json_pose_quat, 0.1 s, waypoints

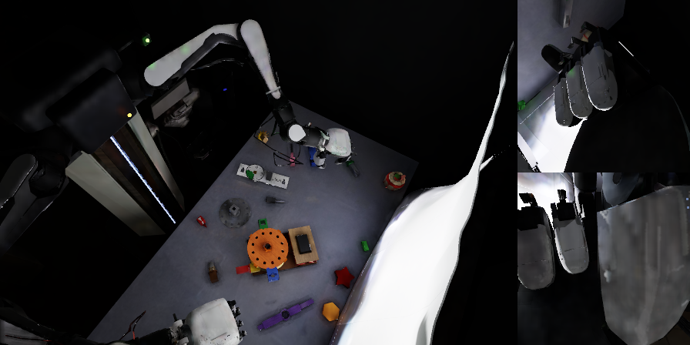R 463 -199 221, -9 9 -99, -64 -77 -1, 20, tips 10 93 77, 10 47 81, 20 74 15, 38 74 5, 55 71 -2. L 470 412 91, 28 -18 -94, 70 71 7, 32, tips 23 -99 75, 22 -41 77, 18 -72 14, 37 -71 3, 52 -70 -7. Camera 555 -161 951, -28 41 -87, 83 56 0
{"right": {"position": [0.463, -0.199, 0.221], "rotation": [0.027, -0.938, 0.341, 0.060], "gripper": 0.020, "thumb": [0.010, 0.093, 0.077], "index": [0.010, 0.047, 0.081], "middle": [0.020, 0.074, 0.015], "ring": [0.038, 0.074, 0.005], "little": [0.055, 0.071, -0.002]}, "left": {"position": [0.470, 0.412, 0.091], "rotation": [0.167, 0.381, 0.909, -0.032], "gripper": 0.032, "thumb": [0.023, -0.099, 0.075], "index": [0.022, -0.041, 0.077], "middle": [0.018, -0.072, 0.014], "ring": [0.037, -0.071, 0.003], "little": [0.052, -0.070, -0.007]}}

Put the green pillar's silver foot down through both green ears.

{"right": {"position": [0.463, -0.200, 0.221], "rotation": [0.027, -0.938, 0.339, 0.063], "gripper": 0.025, "thumb": [0.010, 0.092, 0.077], "index": [0.010, 0.049, 0.081]}, "left": {"position": [0.473, 0.447, 0.093], "rotation": [0.179, 0.357, 0.916, -0.023], "gripper": 0.037, "index": [0.022, -0.042, 0.076]}}
